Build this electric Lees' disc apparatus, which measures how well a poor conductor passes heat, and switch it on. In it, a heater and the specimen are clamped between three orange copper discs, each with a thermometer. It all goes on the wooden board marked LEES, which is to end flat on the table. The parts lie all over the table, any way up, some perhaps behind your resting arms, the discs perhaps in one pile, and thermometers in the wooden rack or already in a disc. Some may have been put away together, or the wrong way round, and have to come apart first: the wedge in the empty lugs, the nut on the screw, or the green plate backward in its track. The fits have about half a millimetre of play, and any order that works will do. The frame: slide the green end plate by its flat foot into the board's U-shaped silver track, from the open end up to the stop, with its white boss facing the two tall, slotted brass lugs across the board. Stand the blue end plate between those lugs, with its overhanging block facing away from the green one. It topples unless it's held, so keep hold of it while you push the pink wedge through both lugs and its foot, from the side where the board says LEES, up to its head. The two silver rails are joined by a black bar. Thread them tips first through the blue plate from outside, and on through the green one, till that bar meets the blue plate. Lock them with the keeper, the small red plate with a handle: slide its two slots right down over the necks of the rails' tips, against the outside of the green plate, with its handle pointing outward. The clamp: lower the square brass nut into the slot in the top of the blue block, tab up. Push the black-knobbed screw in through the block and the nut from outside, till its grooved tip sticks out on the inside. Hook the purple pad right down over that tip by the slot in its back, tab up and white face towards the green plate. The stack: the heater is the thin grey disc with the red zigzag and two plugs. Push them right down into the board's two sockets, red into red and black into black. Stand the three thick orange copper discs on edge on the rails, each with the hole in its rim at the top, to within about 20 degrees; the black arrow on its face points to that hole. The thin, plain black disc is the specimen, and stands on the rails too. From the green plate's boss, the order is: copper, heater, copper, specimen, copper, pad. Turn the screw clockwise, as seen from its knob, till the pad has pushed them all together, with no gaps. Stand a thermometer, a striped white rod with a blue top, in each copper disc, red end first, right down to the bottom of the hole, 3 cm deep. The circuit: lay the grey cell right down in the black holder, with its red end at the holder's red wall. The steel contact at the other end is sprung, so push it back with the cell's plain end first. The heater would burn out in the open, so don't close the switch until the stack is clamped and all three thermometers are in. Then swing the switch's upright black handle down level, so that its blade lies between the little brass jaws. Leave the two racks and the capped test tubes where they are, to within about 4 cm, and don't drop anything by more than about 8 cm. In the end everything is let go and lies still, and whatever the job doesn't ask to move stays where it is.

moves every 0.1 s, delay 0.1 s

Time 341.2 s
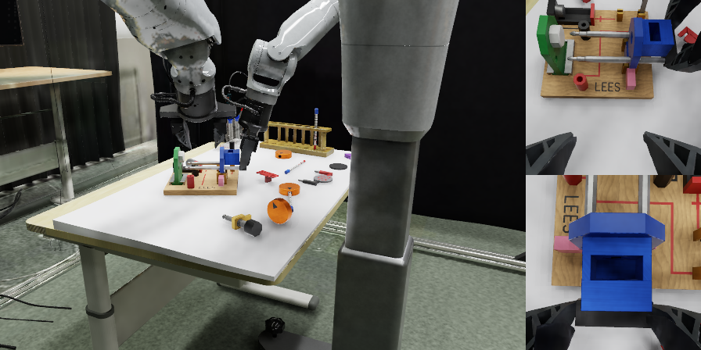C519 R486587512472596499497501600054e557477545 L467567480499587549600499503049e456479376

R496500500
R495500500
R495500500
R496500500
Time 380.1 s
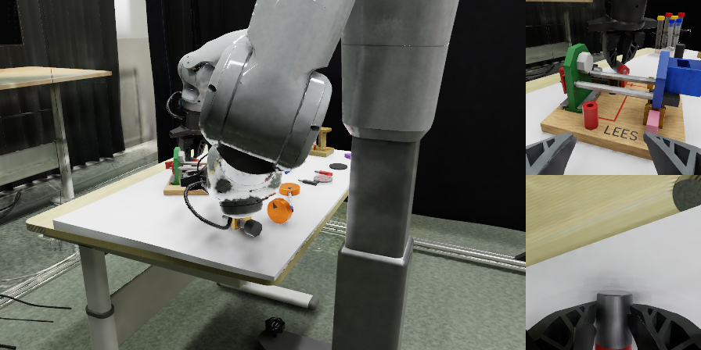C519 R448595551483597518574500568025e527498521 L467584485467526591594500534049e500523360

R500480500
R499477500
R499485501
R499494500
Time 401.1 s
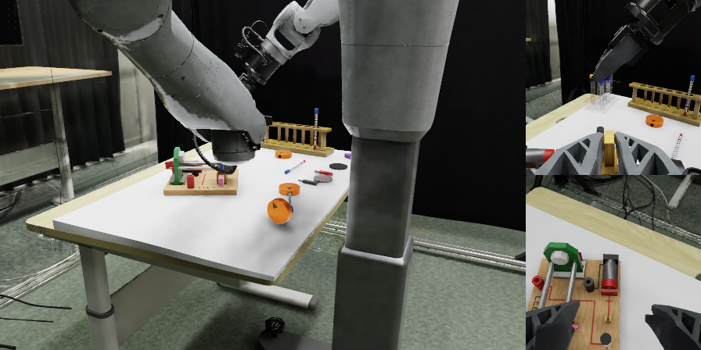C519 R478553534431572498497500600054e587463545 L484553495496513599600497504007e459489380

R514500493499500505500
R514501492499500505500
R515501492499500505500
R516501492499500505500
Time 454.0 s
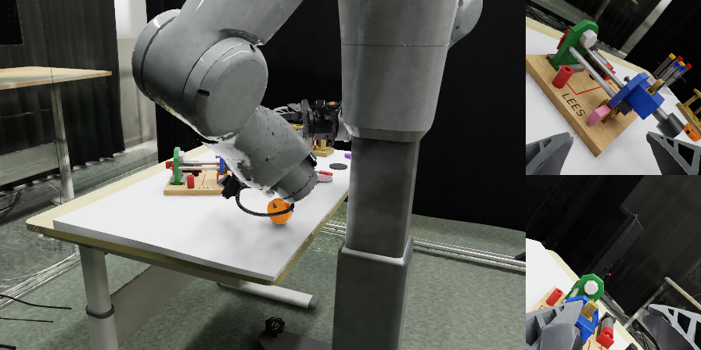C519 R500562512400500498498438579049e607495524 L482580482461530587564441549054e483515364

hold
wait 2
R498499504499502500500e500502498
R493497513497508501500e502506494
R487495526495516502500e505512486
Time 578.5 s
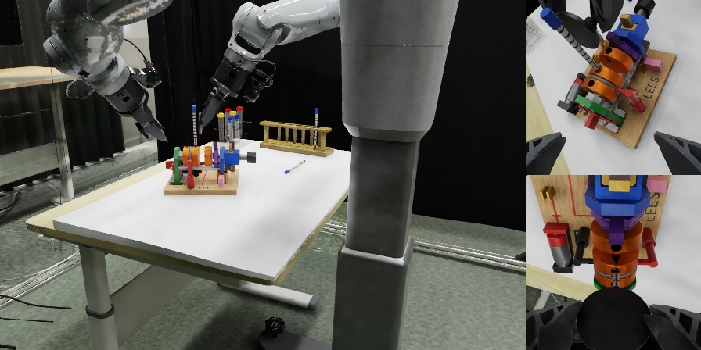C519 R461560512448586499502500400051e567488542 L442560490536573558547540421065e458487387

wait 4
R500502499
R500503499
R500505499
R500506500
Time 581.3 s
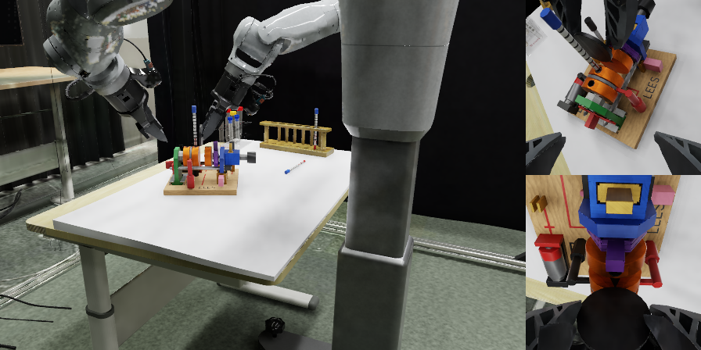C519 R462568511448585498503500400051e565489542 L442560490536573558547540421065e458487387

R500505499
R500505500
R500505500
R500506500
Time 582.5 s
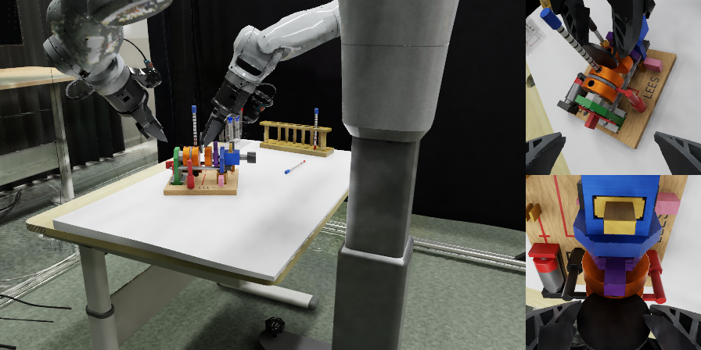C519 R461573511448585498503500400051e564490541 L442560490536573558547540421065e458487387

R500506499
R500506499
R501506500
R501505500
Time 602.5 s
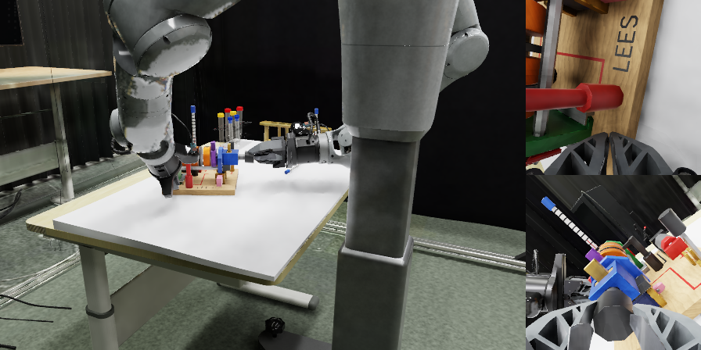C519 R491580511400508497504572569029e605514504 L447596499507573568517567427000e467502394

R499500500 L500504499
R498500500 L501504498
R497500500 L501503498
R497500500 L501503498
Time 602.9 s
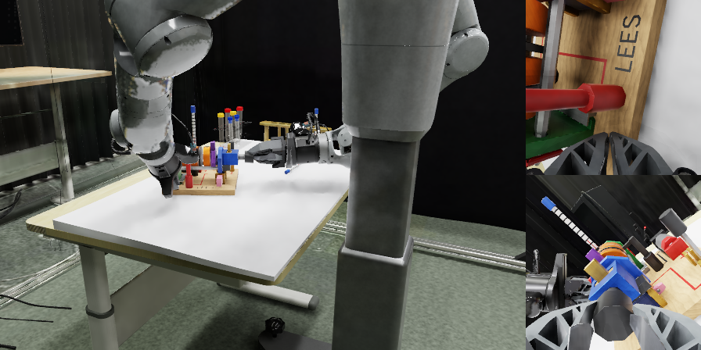C519 R490580511400508497504572569029e605514504 L447596499507572569517567428000e467502394

R497501500 L501503498
R498501500 L501504498
L501504498
L501503498
L501503498
L501503498
L501504498
L501504498
L501503498
L501503498
R498501500486501499490 L501503498
R498501500473502499490 L501504498
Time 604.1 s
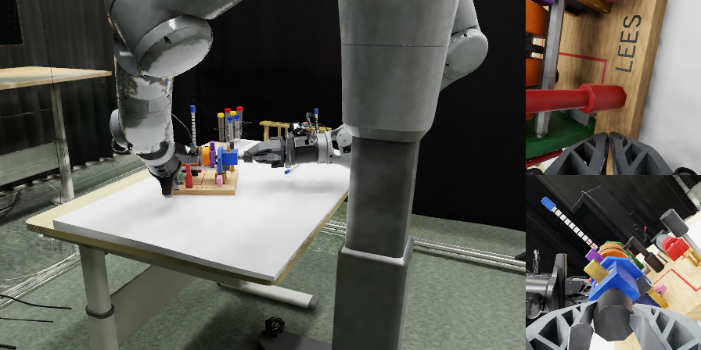C519 R490580511400508497504577563029e605515504 L447596500507572569517567428000e467502394

R498501500469502499490 L501504498
R498501500469503499490 L501503497
R499501500469503498490 L501503497
R499502500469502498490 L501504497
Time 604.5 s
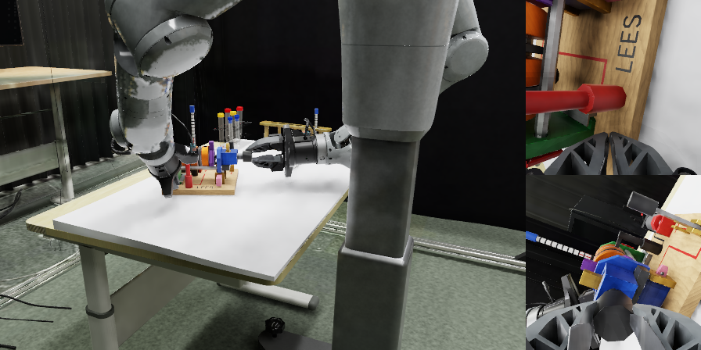C519 R489580511400507497507597522029e604516502 L447596500507572569517567428000e467502394

R499502500469502498490 L502504498
R500502500469502498490 L501503497
R500502499469503498490 L501503497
R500503499469503498490 L501504497
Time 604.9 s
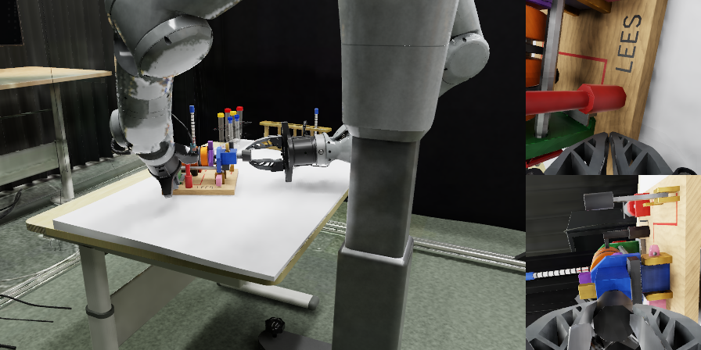C519 R489580511400508497508597476029e604517500 L447596500507572569517567428000e467502394

R500503499482501499490 L502504498
R501502499495500499490 L501503497
R501502499 L501503497
R501502499 L501504497
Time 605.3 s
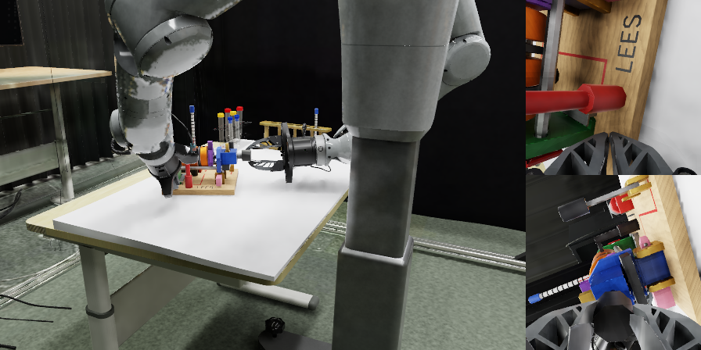C519 R489580511400508497508592461029e604517498 L447596500507572569517567428000e467502394

R501503499 L502504498
R501503499 L501503497
R501502499 L501503497
R501502499 L501504497
R501502499 L502504498
R500502499 L501503497
R500502499 L501503497
R501502499500499500514 L502504497
R501502499500499500514 L502504498
R500502499500500500512 L501503498
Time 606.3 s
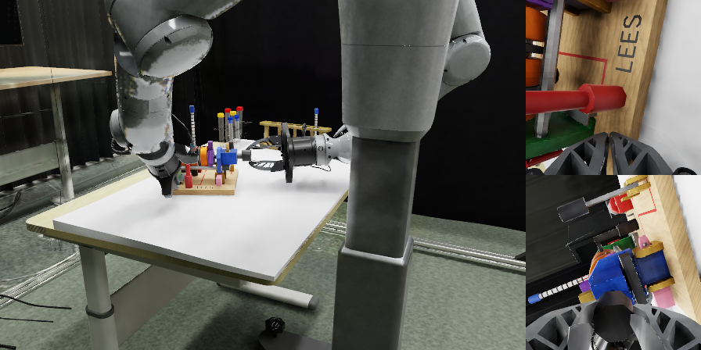C519 R489580511400508496508592461040e604517498 L447596500507572569517567428000e467502394

R501502500 L501503497
R501502501 L501504497
R501502501 L501504497
R502503501 L501503497
R502503501522498500500 L501503497
R501502501545497501500 L501503497
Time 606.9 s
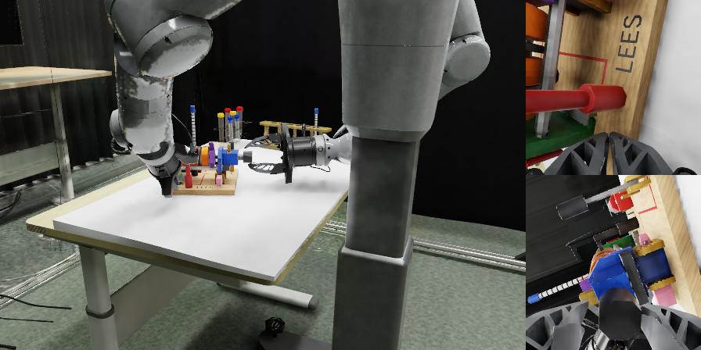C519 R489580510400508496509596473041e604518498 L447596500507572569517567428000e467502394

R501500502552496502500 L502503498
R501500500552496502500 L502503498
R502501500552496501500 L501503497
R502501499551496501500 L501504497
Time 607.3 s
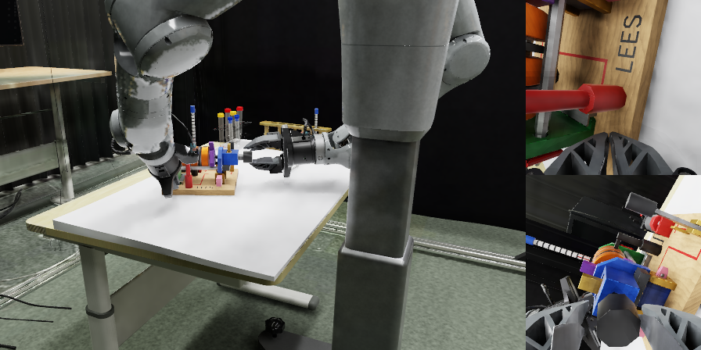C519 R488580511400508497505587550041e605517499 L447596500507572569517567428000e467502394

R501501500551496501500 L502503498
R501501499552495501500 L501503497
R501500499552495502500 L501504497
R501500500552496502500 L502503498
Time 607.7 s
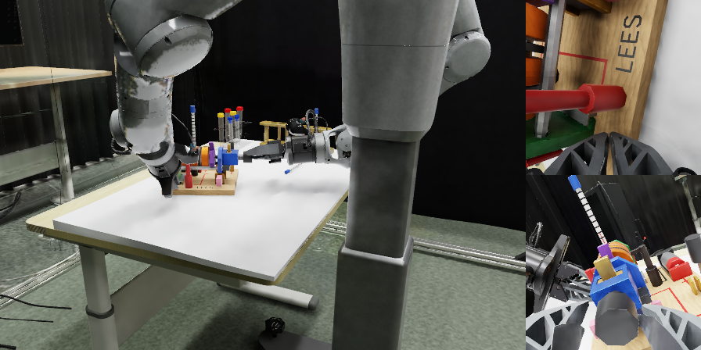C519 R489580511400508496498517598041e605516500 L447596500507572569517567428000e467502394

R501501501551496502500 L501503497
R501500501553496502500 L501504497
R502500502556496502500 L501504497
R502499502560496503500 L501503497
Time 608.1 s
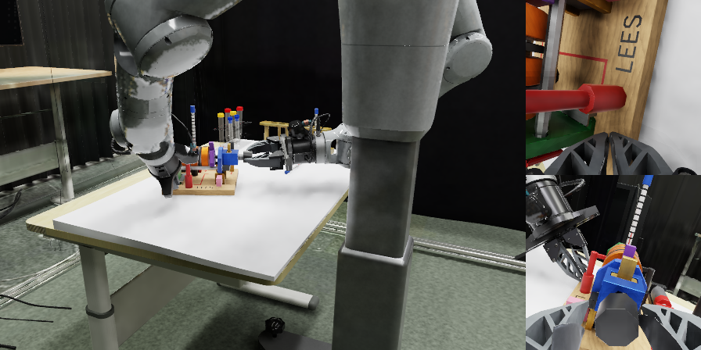C519 R489581510400508496492460591041e605517498 L447596500507572569517567428000e467502394

R501499503564496503500e501505484 L501503497
R501498502567495504500e500503490 L501503497
R501498501570494504500 L502503498
R502498500570494504500 L502503498
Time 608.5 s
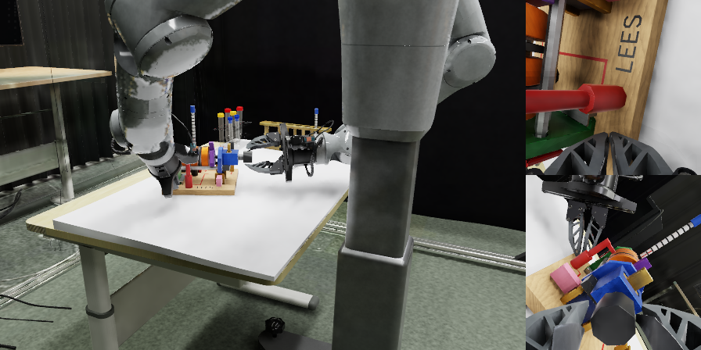C519 R489581511400509497491404527041e605518495 L447596500507572569517567428000e467502394

R501498498567493503500 L501504497
R501499498560494502500 L501504497
R501501500531497501460 L501503497
R502502500507499500460 L501503497
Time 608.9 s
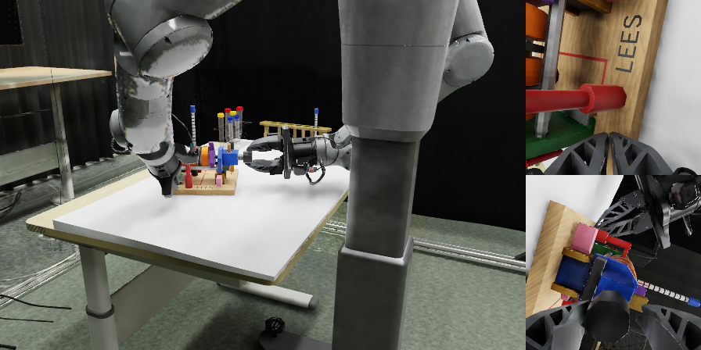C519 R489580511400508497494407463028e605518496 L447596500507572569517567428000e467502394

R501501500500500500473 L501503497
R501501500500500500473 L502503498
R501501500500500500473 L502503498
L501504497
L501504497
L501503497
L501503497
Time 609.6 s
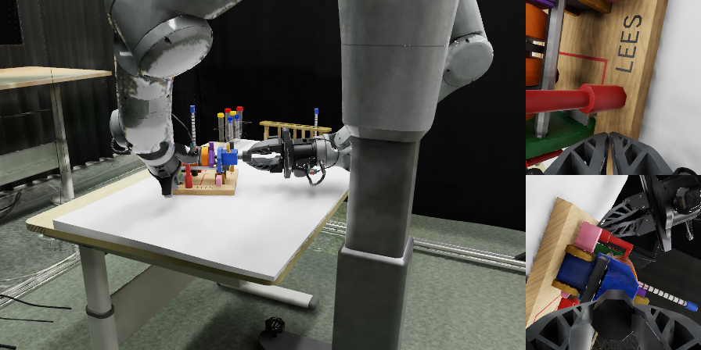C519 R489580511400508497494407463028e605518496 L447596500507572569517567428000e467502394

L501503497
L502503498
L502503498
L501504497
R500501500479501499490 L501504497
R500501500457503498490 L501503497
R500501500450504498490 L501503497
R501501499450504498490 L501504497
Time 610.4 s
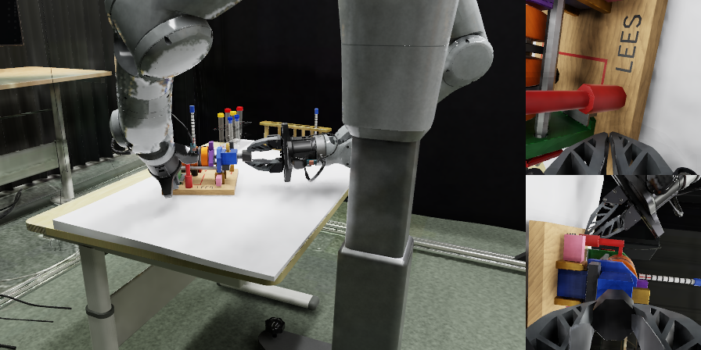C519 R488580511400507496493401513028e605518495 L447596500507572569517567428000e467502394

R501502499450504498490 L502504498
R501501499450504497490 L501504497
R501501499451503497490 L501503497
R501501499451503498490 L501503497
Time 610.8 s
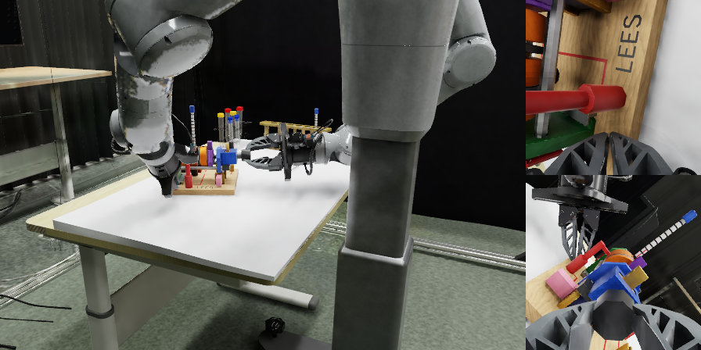C519 R488580511400508497493437577028e605518494 L447596500507572569517567428000e467502394

R501501499450503498490 L501504497
R501501499448503498490 L502504498
R501501499445503498490e497494521 L501503497
R500500499442503499490e497495518 L501503497
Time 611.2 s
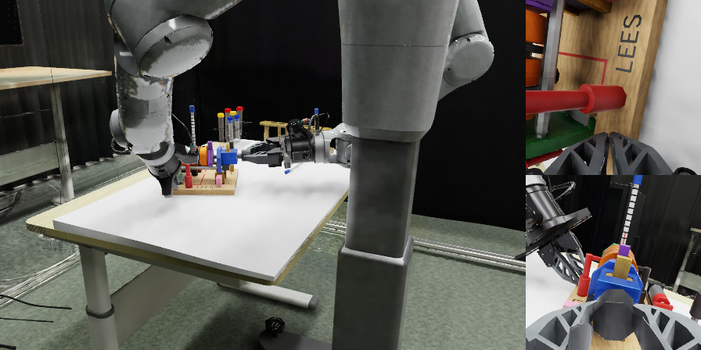C519 R488580511400508498497498600028e605517498 L447596500507572569517567428000e467502394

R500500499439504499490e497498511 L501504497
R499499499437504499490 L502503498
R499498500437504499490 L501503497
R499498501440505499490 L501504497
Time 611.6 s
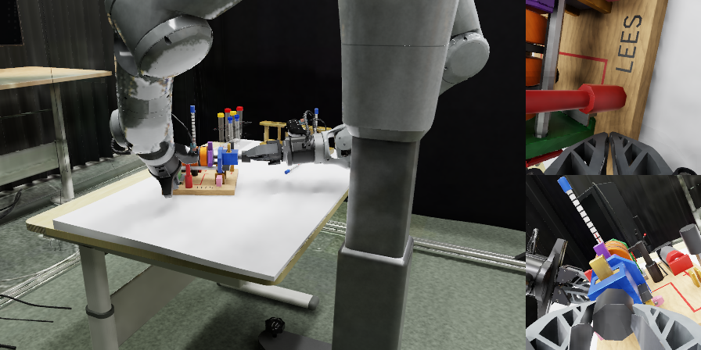C519 R488581511400508496503572569028e604517500 L447596500507572569517567428000e467502394

R500499502461504499490 L501503497
R500500502477502499490 L501503497
R501500502480502499490 L501504497
R501501502480502499490 L502504497
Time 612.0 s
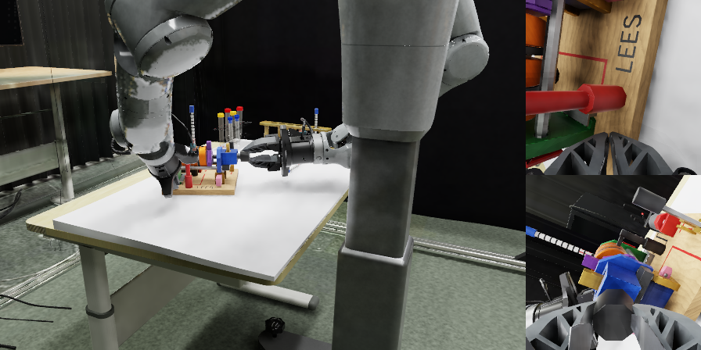C519 R487580510400508496507597525028e604518499 L447596500507572569517567428000e467502394

R501501502480502499490 L501504497
R501501502480502499490 L501503497
R501501502481502499490 L501503497
R501501502481502499490 L501504497
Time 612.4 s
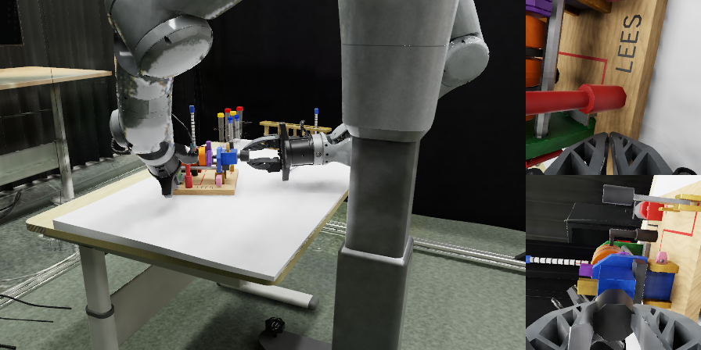C519 R487580511400508496508600499028e604518497 L447596500507572569517567428000e467502394

R501501502480502499490e500503491 L502504497
R501502502480503499490e500504490 L501503497
R501502502480503499490 L501503497
R502502501480502499490 L502504498
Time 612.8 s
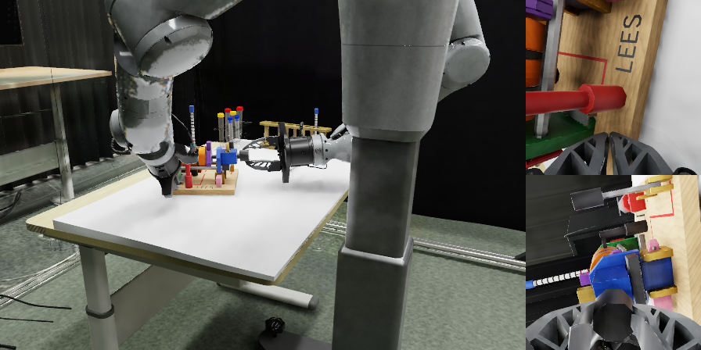C519 R487580511400507496508594466028e603519495 L447596500507572569517567428000e467502394

R502502501489501499490 L502504497
R502502501 L501503497
R502502501 L501503497
R502502501 L502504497
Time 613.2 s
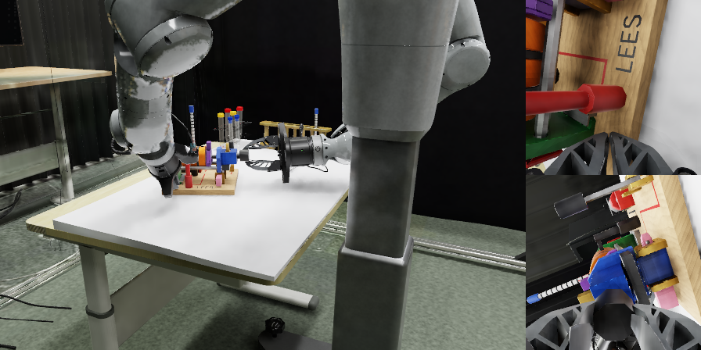C519 R487580511400507496508591460028e603519494 L447596500507572569517567428000e467502394

R502502501 L502504498
R502502501 L501503497
R501502501 L501503497
R501502501 L502504497
R502502501500500499514 L502504497
R502502501500500499514 L501503497
R501502501500500500512 L501503497
R499499502 L502503498
R499498502 L502503498
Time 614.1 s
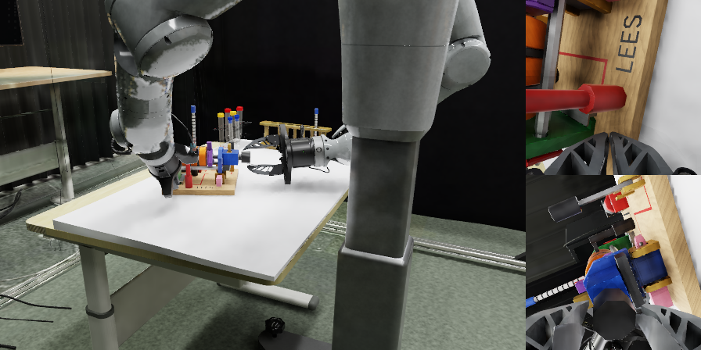C519 R488581511400508496509591460041e603519494 L447596500507572569517567428000e467502394

R499497500 L501504497
R499497500 L501504497
R499498501523499501500 L501503497
R499498501545497502500 L501503497
R499495500552495503500 L501503497
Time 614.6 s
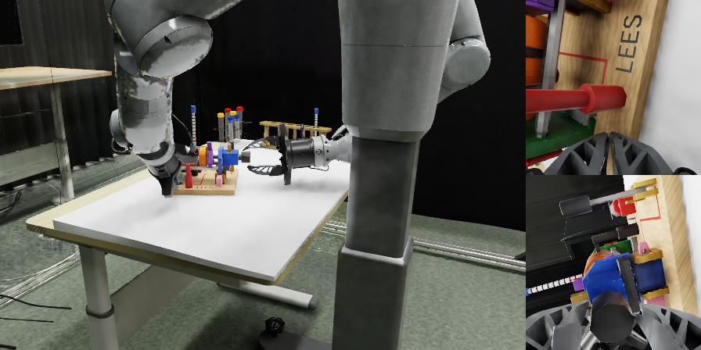C519 R488581511400509497509599492041e604519495 L447596500507572569517567428000e467502394

R499496499552495503500 L502503498
R498496499552495503500 L502503498
R498497498552495503500e501499500 L501504497
R498496499552495503500e502499500 L501504497
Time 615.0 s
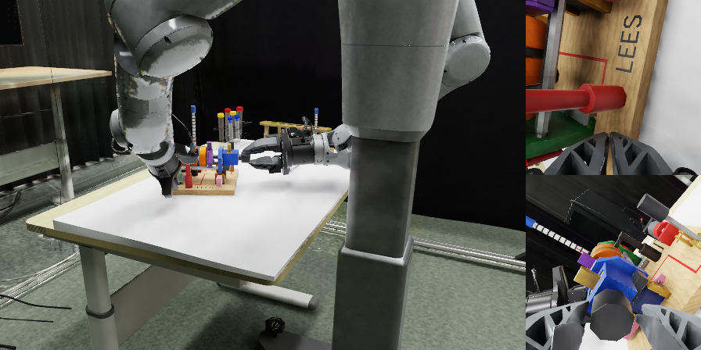C519 R488581511400509496504575566041e604518498 L447596500507572569517567428000e467502394

R499496501551496503500 L501503497
R499496499551496503500 L501503497
R499497498551495502500 L501503497
R499497497551495502500 L502503498
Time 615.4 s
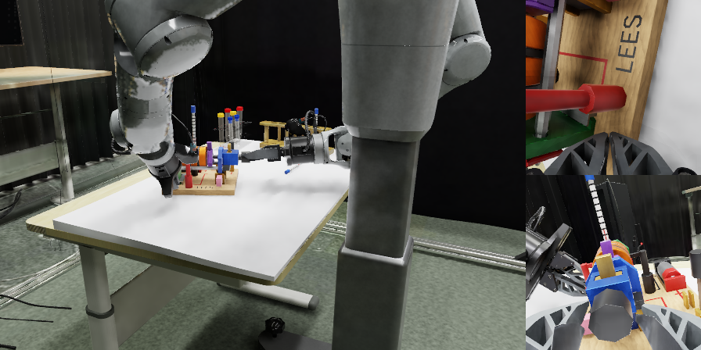C519 R488581511400509497498508600041e605518497 L447596500507572569517567428000e467502394

R499496499552495503500 L502503498
R499496500554495503500 L501504497
R499496501558495503500 L501504497
R499496501562495504500 L501503497
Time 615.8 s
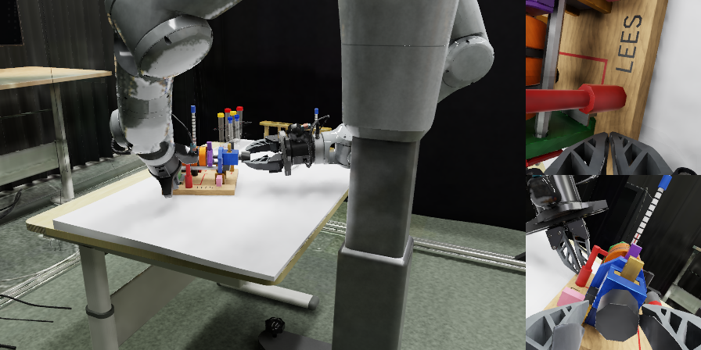C519 R488581511401509496491445583041e605518494 L447596500507572569517567428000e467502394

R499496501566495504500 L501503497
R499496500568494504500 L501503497
R499495498569493504500 L502503498
R499495496566492504500 L502503498
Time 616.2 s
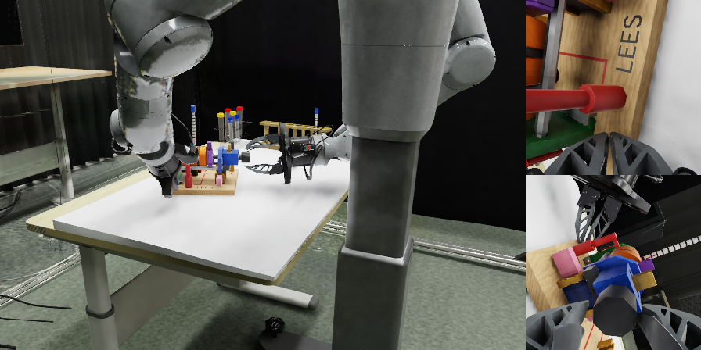C519 R488581512400509498491401513041e605519493 L447596500507572569517567428000e467502394

R499497497558493503500 L501504497
R499500499531497501460e498501500 L501504497
R498500499507499500460e499502496 L501503497
R499499501500501500473 L501503497
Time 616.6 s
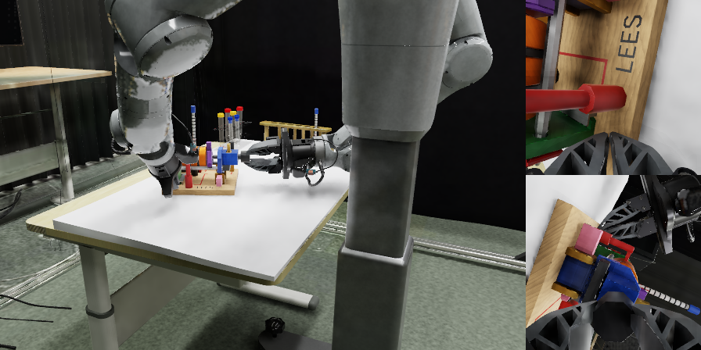C519 R488580511400508496494407463028e604519495 L447596500507572569517567428000e467502394

R499499501500500500473 L501503497
R499499501500500500473 L502503498
L502503498
L501504497
L501504497
L501503497
L501503497
L501503497
L502503498
L502503498
L501504497
L501504497
R500500501491501500490 L501503497
R500500500482502500490 L501503497
R500500500479502499490 L501503497
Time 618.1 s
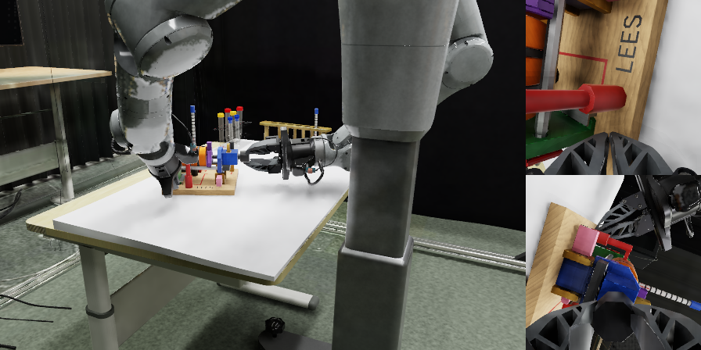C519 R487580511400508496493402479028e604519494 L447596500507572569517567428000e467502394

R500500501479502499490 L502504497
R500501501480502499490 L502504497
R501501501480503499490 L501503497
R501502501479503499490 L501503497
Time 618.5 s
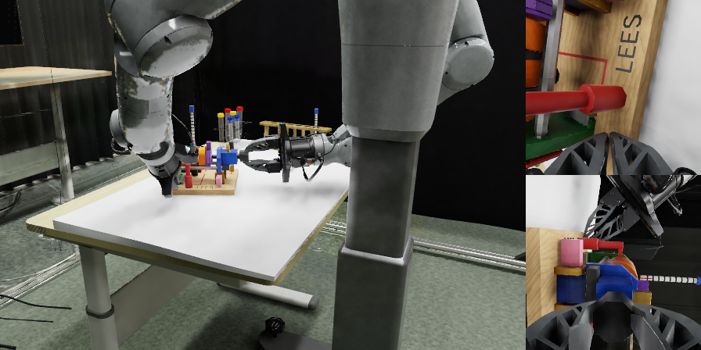C519 R487580511400508496492401510028e604519493 L447596500507572569517567428000e467502394

R501502501479502499490 L502504498
R501502501479502499490 L502504497
R501502501479502499490 L501503497
R501502501479502499490 L501503497
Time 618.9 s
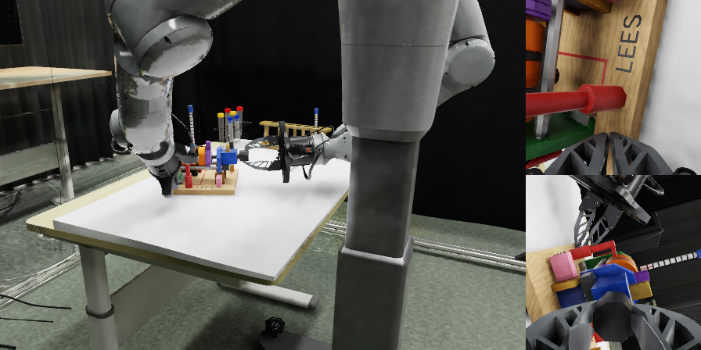C519 R487580511400507496492409541028e604520491 L447596500507572569517567428000e467502394

R501502501480502498490 L502504497
R501502501480502498490 L502504497
R501502500479502499490 L501503497
R501502500479502499490 L501503497
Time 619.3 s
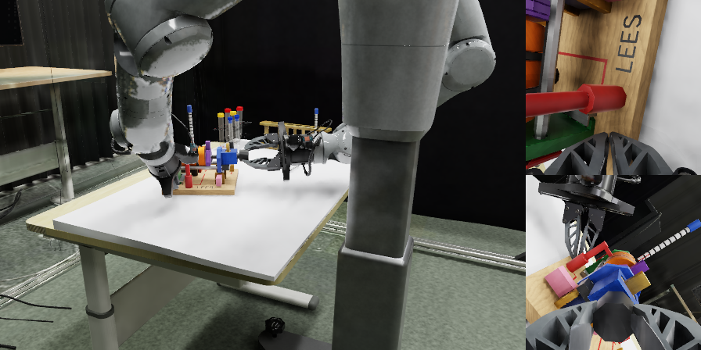C519 R487580511400507496492423564028e605520491 L447596500507572569517567428000e467502394

R501502500479502499490 L502504497
R501502500479502499490 L502504497
R501502500480501499490 L501503497
R501502499480501499490e501496512 L501503497
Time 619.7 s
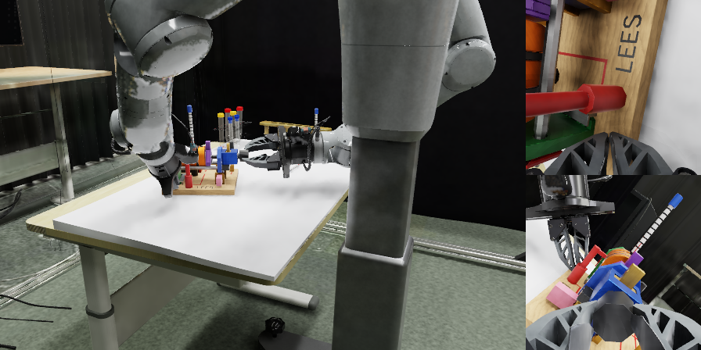C519 R487580511400507497493447585028e605519492 L447596500507572569517567428000e467502394

R501502499479501498490e501496513 L502504498
R501502499479501498490 L501504497
R501502499480501499490 L501503497
R501502499480502499490 L501503497
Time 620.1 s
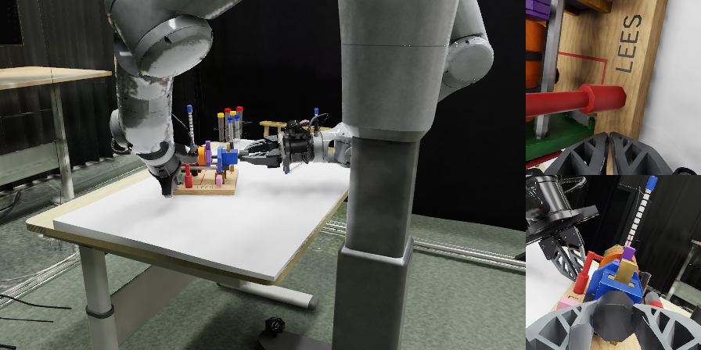C519 R487580511400507497495479598028e605518496 L447596500507572569517567428000e467502394

R501502499479502499490 L501504497
R501501499479501499490 L502504497
R501501499480501499490 L501503497
R501501499480501499490 L501503497
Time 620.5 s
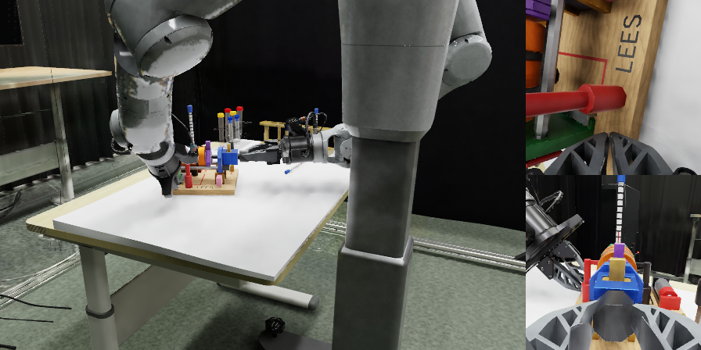C519 R487580511400508497497506600028e605517498 L447596500507572569517567428000e467502394

R501501499479501499490 L502504497
R500501499479501499490 L502504497
R500501499479501499490 L501503497
R501501499479502500490 L501503497
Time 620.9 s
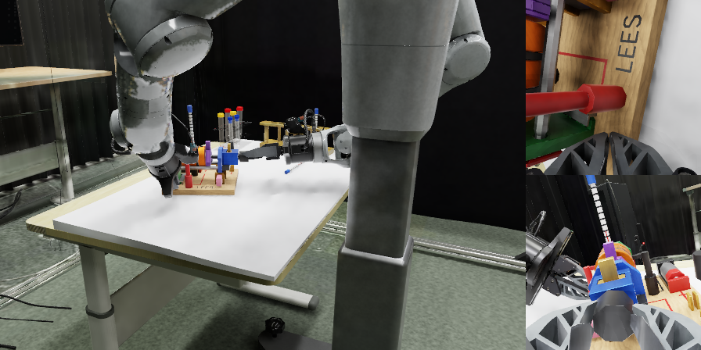C519 R487580511400508497500537593028e604517499 L447596500507572569517567428000e467502394

R501501499480502500490 L502504497
R500500500500500500490 L502504497
R500500500500500500490 L501503497
R500500500495501500490 L501503497
